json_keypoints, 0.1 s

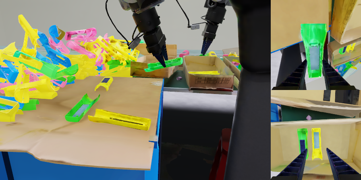R 196 -498 94, 28 8 -96, 30 -95 0, 55. L 290 -139 95, -25 -34 -90, 9 -94 33, 42. Camera 25 683 261, 42 -85 -32, -90 -44 0
{"right": {"points": [163.2, -507.9, 209.3, 185.1, -462.4, 94.2, 207.5, -533.8, 94.5]}, "left": {"points": [320.1, -98.5, 203.4, 292.5, -168.4, 105.0, 286.6, -110.5, 84.8]}}

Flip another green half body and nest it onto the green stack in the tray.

{"right": {"points": [163.3, -507.9, 209.1, 185.0, -462.0, 94.0, 207.7, -534.2, 94.4]}, "left": {"points": [305.7, -97.8, 212.2, 260.5, -182.2, 136.5, 256.9, -145.4, 110.9]}}
